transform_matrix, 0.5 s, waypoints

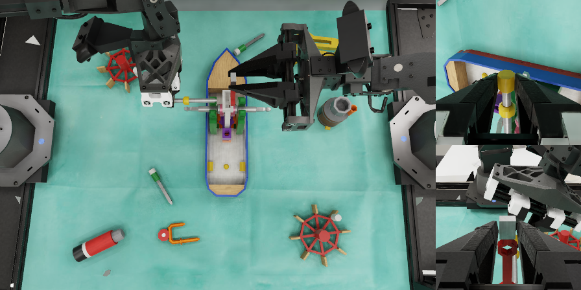R 47 -28 260, -1 100 -3, 100 1 -1, 13. L 58 100 148, -40 1 -92, 92 1 -40, 13. Camera -133 2 687, 19 1 -98, 1 -100 -1
right matrix: 0.013 1.000 -0.014 0.047 0.034 0.013 0.999 -0.028 0.999 -0.014 -0.034 0.260; gripper: 0.013
left matrix: -0.005 0.918 -0.396 0.058 1.000 0.008 0.007 0.100 0.010 -0.396 -0.918 0.148; gripper: 0.013

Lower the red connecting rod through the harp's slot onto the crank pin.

right matrix: 0.002 1.000 -0.005 0.052 0.000 0.005 1.000 -0.021 1.000 -0.002 0.000 0.255; gripper: 0.000
left matrix: -0.004 0.918 -0.396 0.058 1.000 0.007 0.008 0.100 0.010 -0.395 -0.918 0.148; gripper: 0.000
